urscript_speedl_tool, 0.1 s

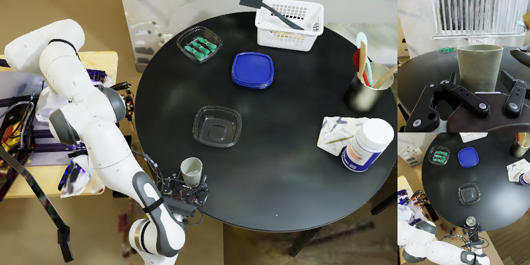R -27 1177 547, 32 -1 95, 95 2 -32, 88. Camera 1241, 0 86 51, 100 1 0

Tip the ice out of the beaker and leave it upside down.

speedl(in_tool([0.000, 0.001, -0.008, 0.00, 0.00, 0.00]), a=5)
rq_move(1)
